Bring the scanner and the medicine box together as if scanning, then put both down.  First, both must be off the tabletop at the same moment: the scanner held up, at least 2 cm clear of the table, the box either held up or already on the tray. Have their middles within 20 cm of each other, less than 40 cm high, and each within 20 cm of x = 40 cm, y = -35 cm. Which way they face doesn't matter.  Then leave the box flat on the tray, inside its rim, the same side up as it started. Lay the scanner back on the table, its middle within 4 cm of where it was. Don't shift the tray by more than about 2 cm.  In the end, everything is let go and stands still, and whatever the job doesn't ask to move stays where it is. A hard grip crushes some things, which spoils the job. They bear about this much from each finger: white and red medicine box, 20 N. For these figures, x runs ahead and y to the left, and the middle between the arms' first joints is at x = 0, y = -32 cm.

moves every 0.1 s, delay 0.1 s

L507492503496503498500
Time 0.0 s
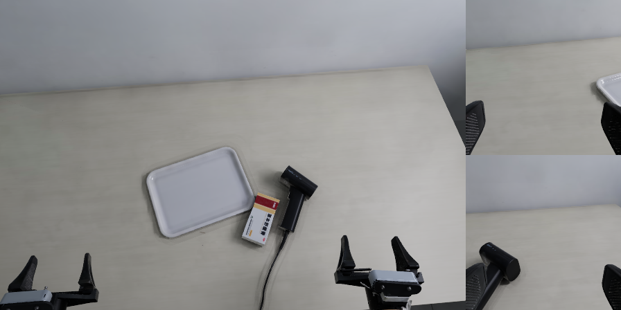C565 R571684286502521598600503497100 L413685278492524597599509506100

L515485505492507495500
L528473512485512492500
L538466518481514490500
L548467526478514490500
L555471531476514491500
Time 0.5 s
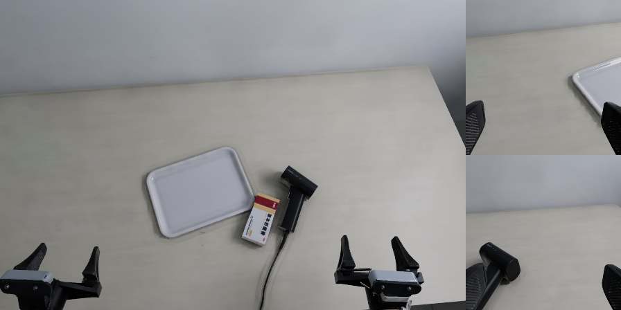C565 R571684286502521598600503497100 L422677283507541591600503491100

L561481533475511494500
L564488534476510497500
L568498531478508500500
L571504528480508501500
L574513521481506502500
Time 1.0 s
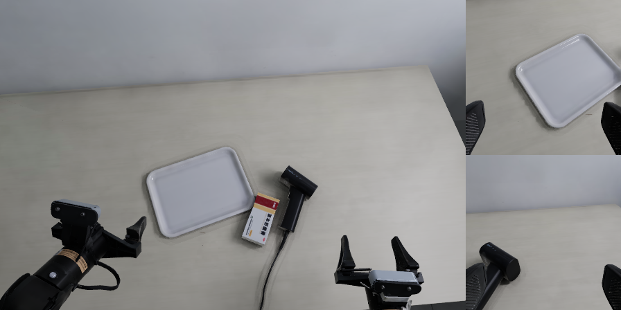C565 R571684286502521598600503497100 L452672298526570567596490474100

L572518517483505504500
L572524511485504506500
L570528507487504506500
L568534500489504507500
L566537496490503507500
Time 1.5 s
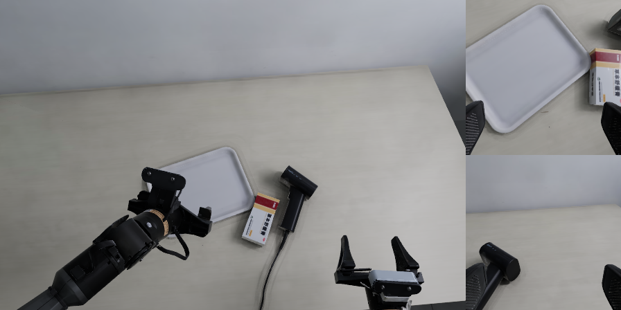C565 R571684286502521598600503497100 L479682304525584549594490469100

L563541491491503508500
L561544487492502508500
L556548483493502508500
L553551481494502508500
L540545485496501507500
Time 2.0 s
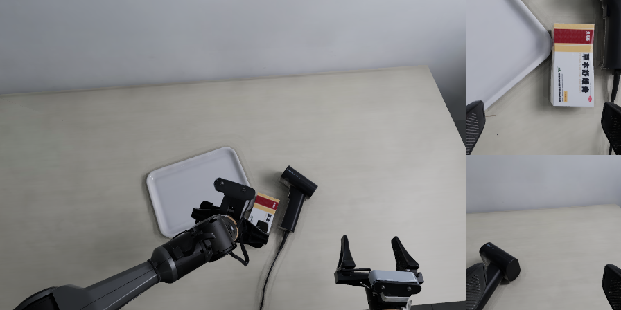C565 R571684286502521598600503497100 L507704299516592535593497464100

L529538489498501505500
L515521495499500503500
L507507499
L504499501
L502497501
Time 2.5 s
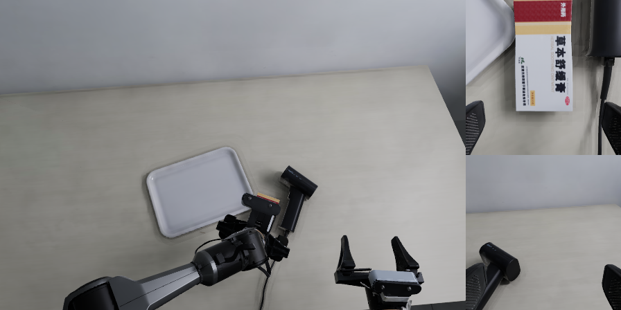C565 R571684286502521598600503497100 L514714296512594532593501462100

L502498501
L502498501
L502498500
hold
hold
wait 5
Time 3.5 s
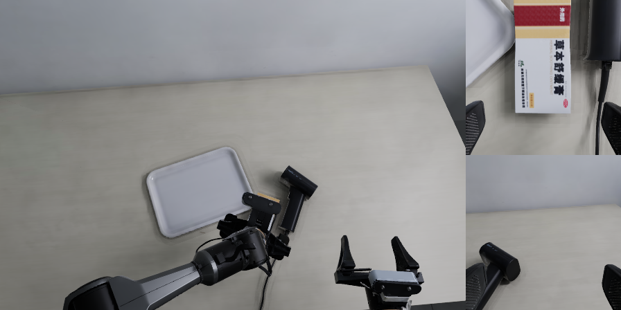C565 R571684286502521598600503497100 L514713296512594533593501463100

hold
hold
L502510506500499500495
L505519511500498500495
L506530515500498500494
L508535517501499499494
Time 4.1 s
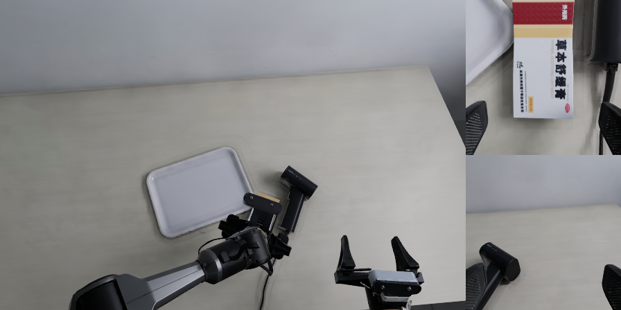C565 R571684286502521598600503497100 L515719297510594532593503464093

L506527516501499498494
L505516514501499497494
L504506510501499497494
L504502507501500497494
L503501506501500497494
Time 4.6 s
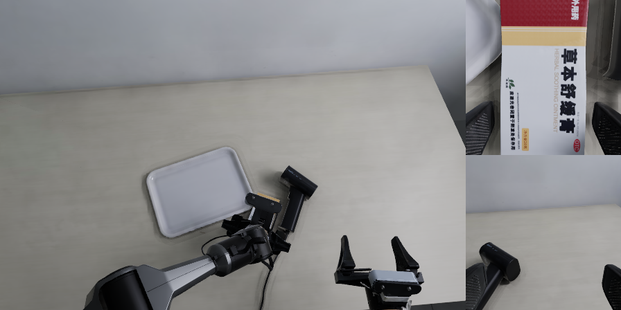C565 R571684286502521598600503497100 L516727301509594532594503465083

L502501505501500497494
L501501505501500498494
L500502504501499498494
L499502504500499499494
L499502503500500499494
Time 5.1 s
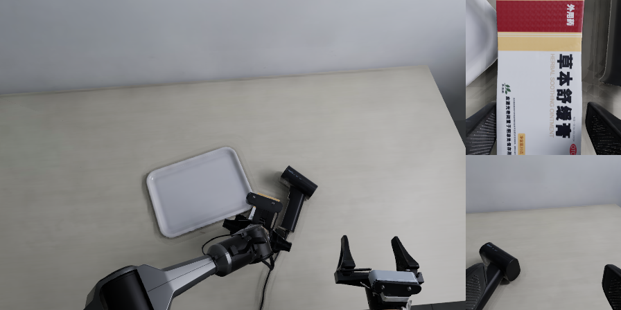C565 R571684286502521598600503497100 L517727301511594533594502465072

L499502503500500499494
L499501503500500499494
L499501503500500499494
L499501503500500499494
L499501503500500499494
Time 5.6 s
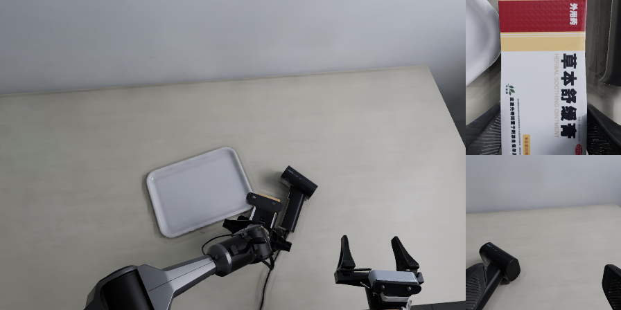C565 R571684286502521598600503497100 L517727301511594533594502465059

L499501503500500499494
L499501503500500499494
L499502501500500500495
hold
hold
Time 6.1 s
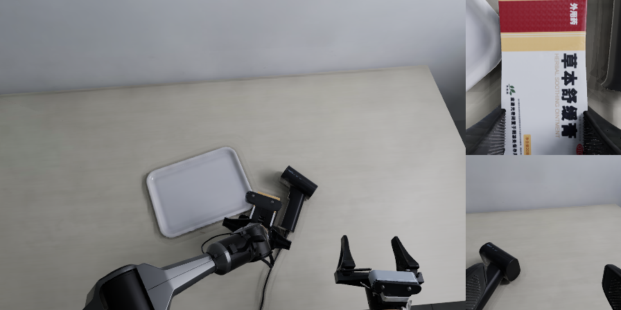C565 R571684286502521598600503497100 L517727302511593534594501465054

hold
L499502499500500500507
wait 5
R496499501495498503500 L499490499
R492498502490497506500 L499479499
R486496506483496510500 L489470505
R483494508478495513500 L480461511
R480496512474496514500 L463464521
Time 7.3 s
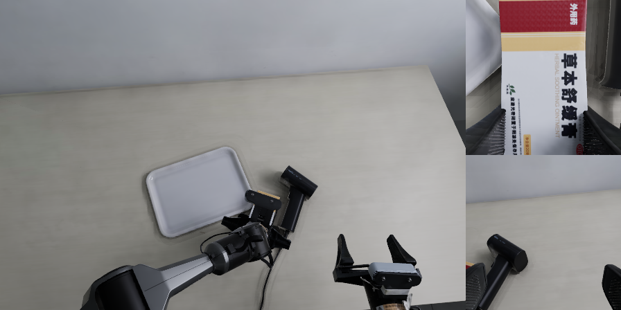C565 R568684287497533594600508500100 L516723303512593534593501464054

R478498514473498514500 L449473527
R477502518472500511500 L442483530
R478504521471503509500 L443487531
R479508525471507505500 L446488531
R478512528471508502500 L447489531501501497500
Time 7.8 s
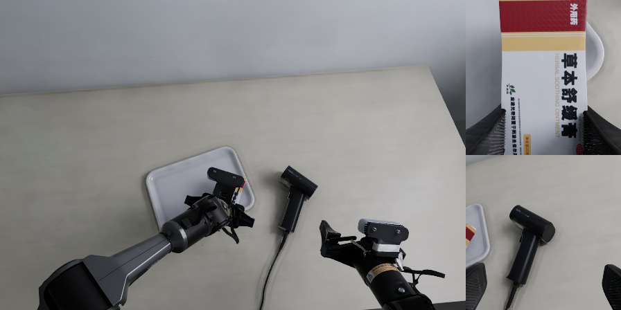C565 R559684293487566574597524496100 L492717313509594533594503466054

R475521531471510498500 L458490527501501497500
R473527533472511495500 L467491522502502497500
R470538534475513490500 L484491513502502497500
R468547534477514487500 L496491506502501498500
R477545526484512488500 L503491503
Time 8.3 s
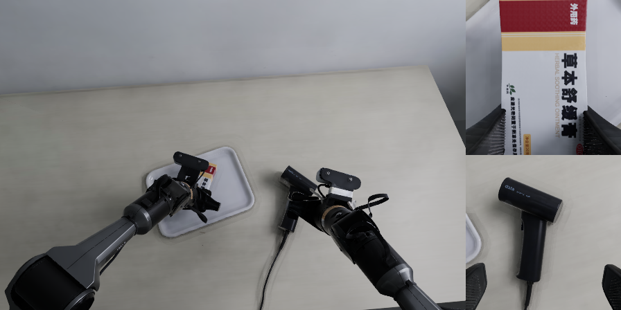C565 R546696306500591542596511474100 L476716321510594532594502465054

R486540519490509491500 L504491502
R495523510495505494500 L505491502
R499510506498503497500 L505491502
R500501504 L505491502
R500499503 L505491502
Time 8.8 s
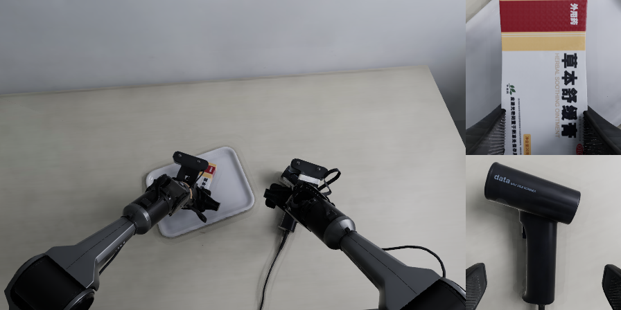C565 R541708312513595530594498465100 L475716322510594532594502465054

R501499502 L505491501
L504491502
L504493501
L503495501
L504495501
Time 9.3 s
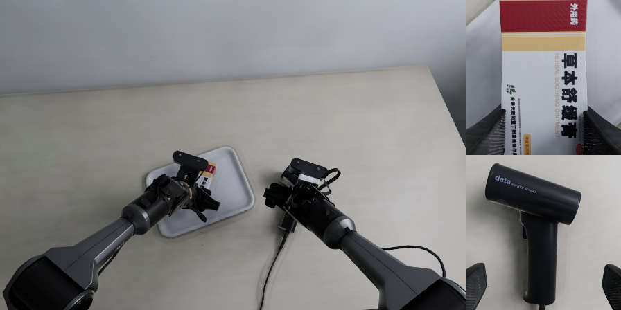C565 R540708312512595530594499465100 L476715322510594533594502465054

L503495501
L503495501
L503495501
L504495501
L504495501
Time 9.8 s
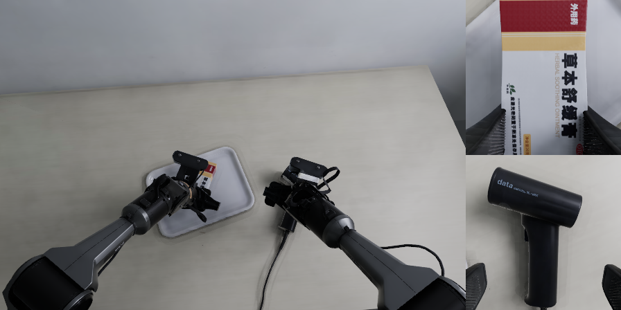C565 R540708313513594530594499465100 L476715322510594533594502465054

L503495501
L503496502
L503496502
L503496501
L503496501
L503496501
L503496501
L503496501
L502496502
L502497501
hold
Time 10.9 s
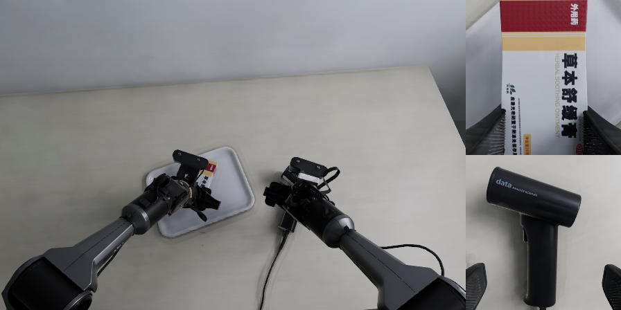C565 R541708312513594530594498465100 L476714322511594534594501465054

hold
hold
R499511501500500500495
R498521502500500500495
R499531503500500500494
R498537503501500500494
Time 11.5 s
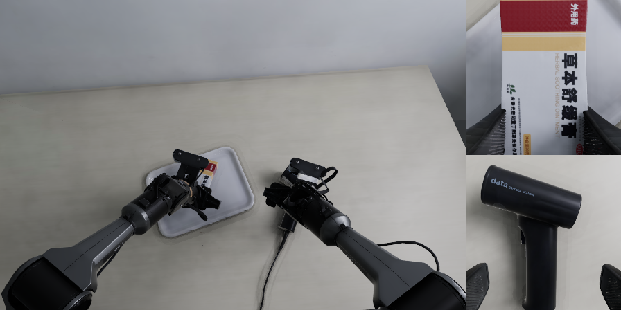C565 R541712313514594529593497464095 L476714322511593534594501466054

R499539503501499501494
R499539503501499501494
R499529502500499501494
R499519500500499501494
R499511499500500501494
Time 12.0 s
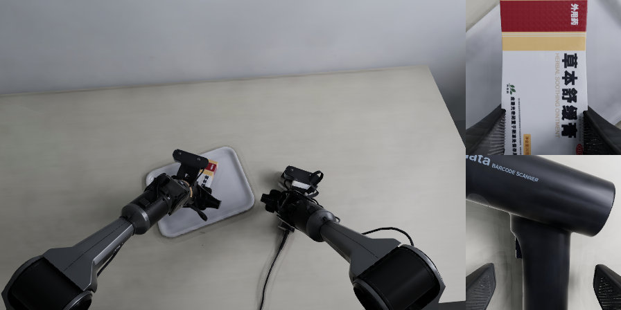C565 R540725315515594530593496464084 L476714322512593534594501466054

R499508498500500501494
R500507497500500501494
R500506497500499501494
R500505497500499501494
R500505497499499501494
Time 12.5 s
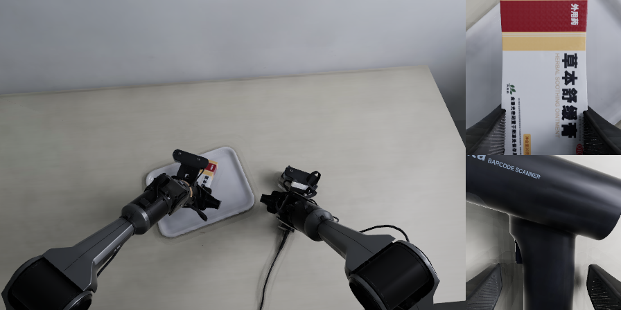C565 R540727315515594530593497464071 L476714322511593534594501466054

R500504496499500501494
R500504496499500501494
R500503497500500501494
R500503497500500501494
R500503496499500501494
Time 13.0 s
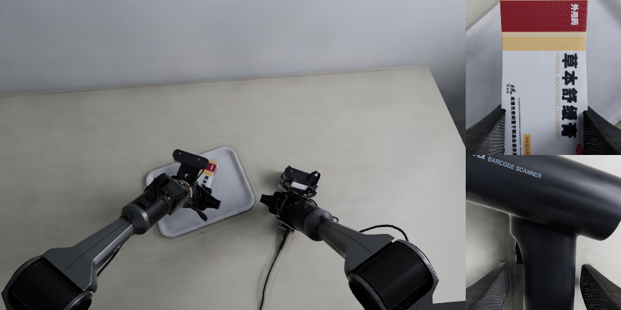C565 R540728315515594530593497464061 L476714322511593534594501466054

R500503496499499501494
R500503496499499500494
R500503496499500501494
R500503496499500501494
R500503496499499501494
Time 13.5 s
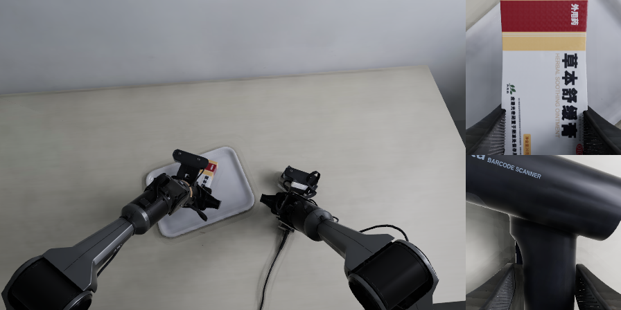C565 R540728315515594531593497464049 L476714322511593534594501466054

R500503496499500501494
R500503496499500501494
R500503496499500501494
R500503496499500501495
R500503496499500501495
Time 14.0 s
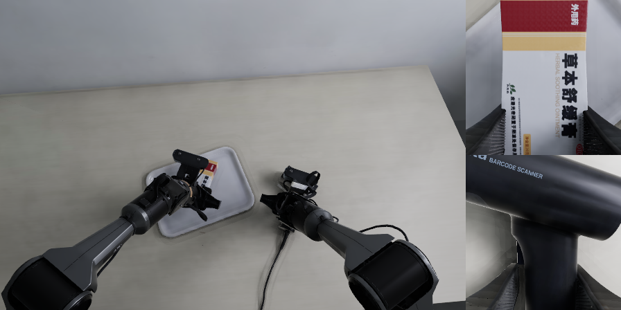C565 R540728315514594531593497464045 L476714322511593534594501466054

R500492496499500500507
R500481497
R499472497500496500500
R497464500501493500500
R490464505502487500500
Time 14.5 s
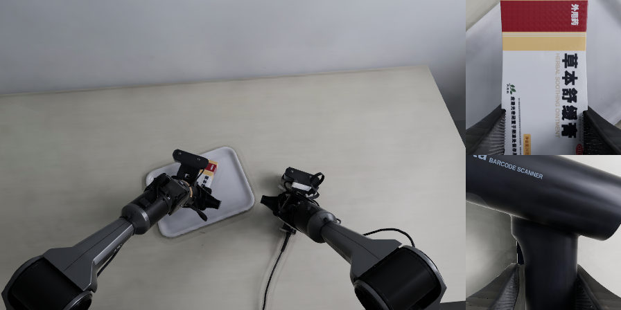C565 R540724313514595529594497466045 L476714322511593534594501466054

R486467507502482501500
R480473507502478501500
R475476506502476501500
R469480506503476501500
R465483507503476501500
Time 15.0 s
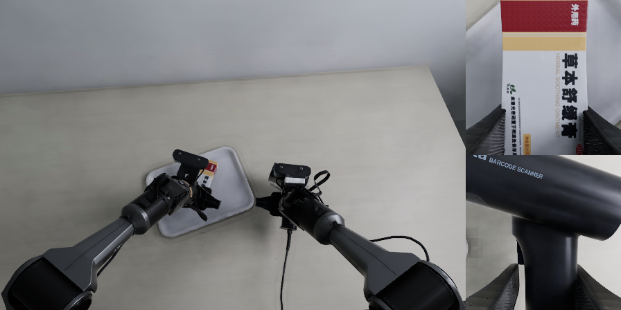C565 R535716314506595530600496491045 L476714322511593534594501466054

R467486507503480501500
R470489508503484502500
R480492507502491502500
R487493506502495502500
R492492506503498502500
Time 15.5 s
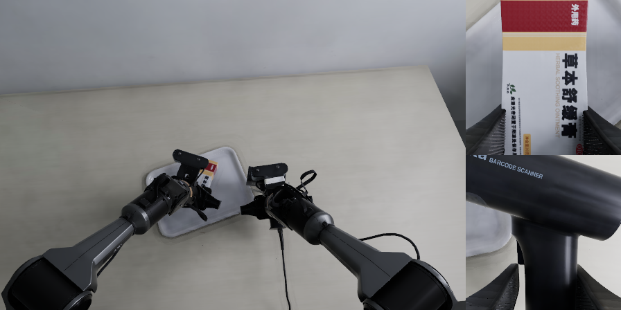C565 R525714313499595530599497515045 L476714322511593534594501466054

R494492507503499502500
R494492507503499502500
R494491507503499502500
R494492506503499502500
R494491507503499502500
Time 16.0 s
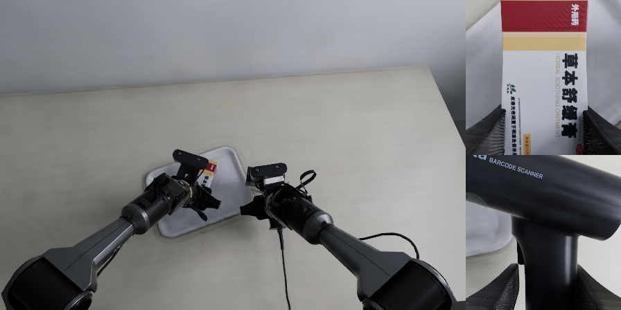C565 R525714313499595530599496515045 L476714322511593534594501466054

R493491507503499502500
R494492507503499502500
R494492506503499502500
R494492506503499502500
R494492506503499502500
R503492507503505502500 L500504500
R511493506503510502500 L500507500
R522497506503518501500 L500513500
R532500505503523501500 L500518501
R533507504503526500500 L500523500
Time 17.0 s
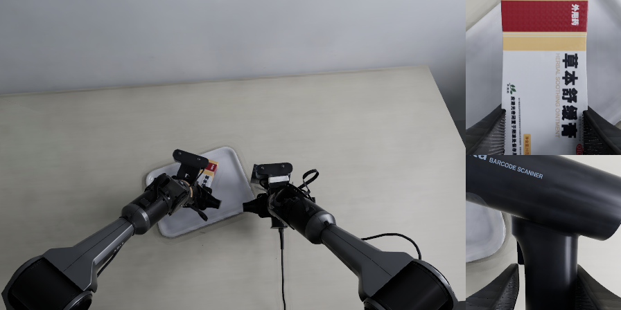C565 R530715314503595531600497500045 L477715323512593534594500466054

R531511503503527500500 L499527499
R524517504503526500500 L498527498
R520525504502525500500 L498527499
R513527503501516500500 L498523499
R509526503502509501500 L498519499
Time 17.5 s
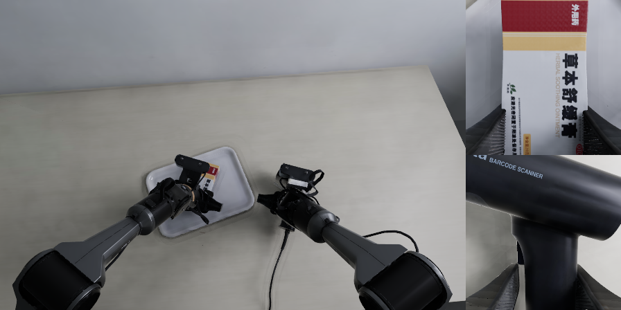C565 R539723314514595529594496466045 L477722322512593534594499467054

R505517503502503501500 L498516499
R503509504 L498514499
R503504504 L497513499
R504503502 L497512498
R503503501500501499522 L497512498499502501526
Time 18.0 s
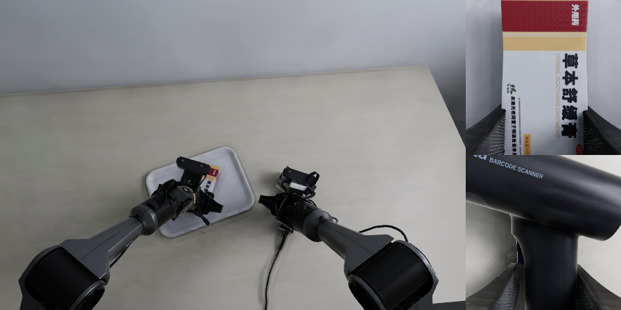C565 R539728315514594531594498465045 L477724323513593534594499467054

R503504501500501499522 L497512498499502501526
R504503500500501499512 L497511498499502501514
R503502501 L496511497
R503502500 L496511497
R503502500 L496511497
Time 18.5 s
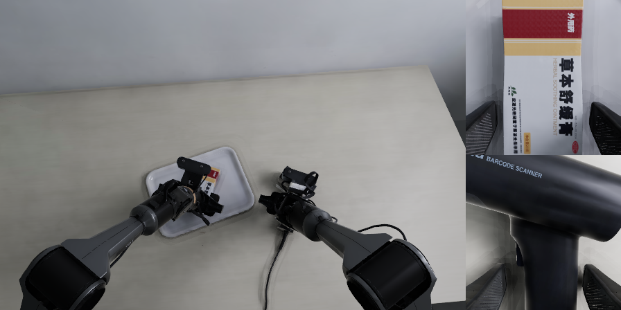C565 R539728315514594531594498465066 L478724323513593534594499466079

R503502500 L496511497
R504502500 L496511497
R504501500 L496511497
R503501500 L496510497
R503501500 L496511497
R504501500 L497509498
R504501500 L497507499
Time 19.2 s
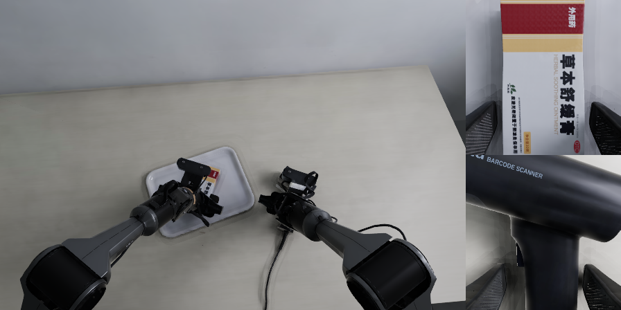C565 R539728315514594531594498465066 L478725322513593534594499465079

R504501500 L497506499
R503501500 L497506499
R504501500 L497506499
R503501499 L497506499
R503501499 L498505499
R503501500 L498504500
R503501500 L499502500
R503501499
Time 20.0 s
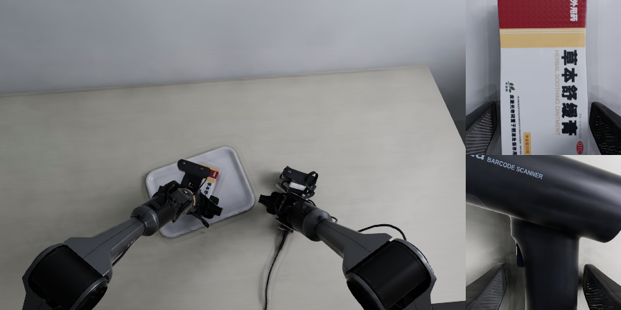C565 R539728315514594531594498465066 L477727322513593533594500465079

R503488499 L498487499
R503474498 L498473499
R499454492 L495453492
R496440486 L494437487
R494446482 L493441485
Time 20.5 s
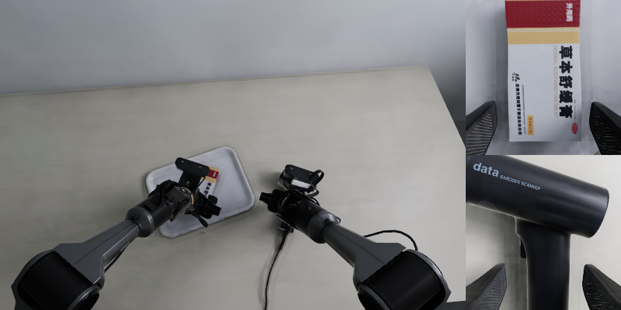C565 R539720314514594532593498464066 L476719320512594532594500465079

R492458479 L492453483
R495476484 L495473487
R498488491 L498486492
R499494497 L499494495
R500495499 L499496496
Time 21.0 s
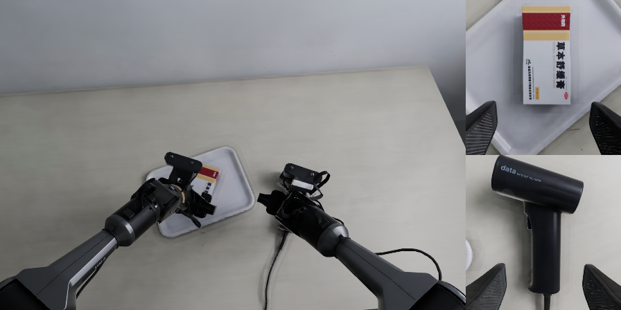C565 R537707309514594531593498464066 L474705316513593534594500465079

R499495499 L500496496
R499495499 L500496497
R499495499 L500496496
R499495499 L500496497
R499495500 L500496497
R500496500 L500496496
R500498500 L500496496
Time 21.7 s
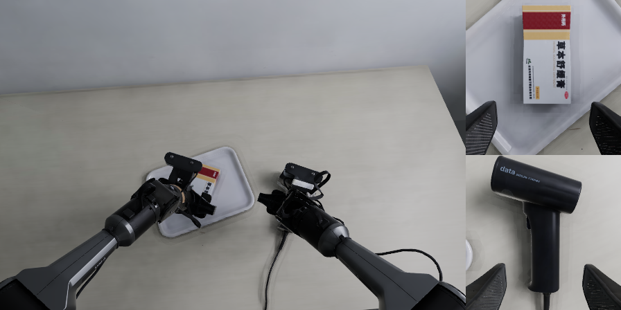C565 R537707309514594531593498464066 L474705316513593534594500465079

L500496497
L500496497
L500496496
L500496496
L500496497
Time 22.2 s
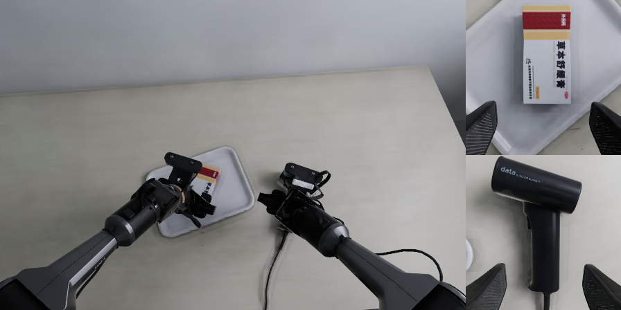C565 R537707309514594531593498464066 L474705316513593534594500465079

L500496496
L500496496
L500496497
L500496497
L500496496
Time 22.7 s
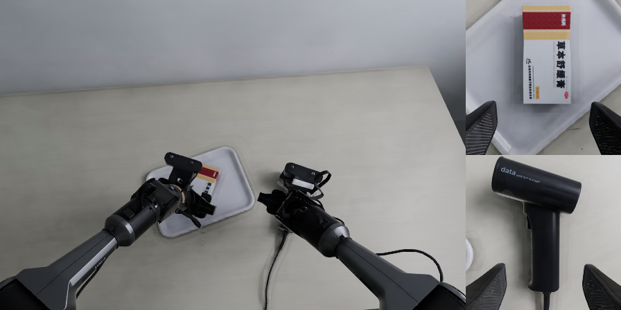C565 R537706309514594531593498464066 L474705316513593534594500465079

L500496496
L500496496
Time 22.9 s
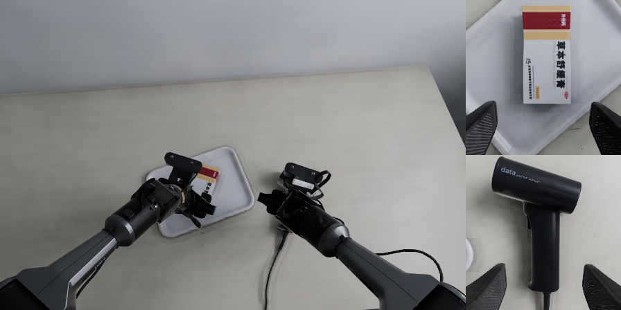C565 R537706309514594531593498464066 L474705316513593534594500465079

done
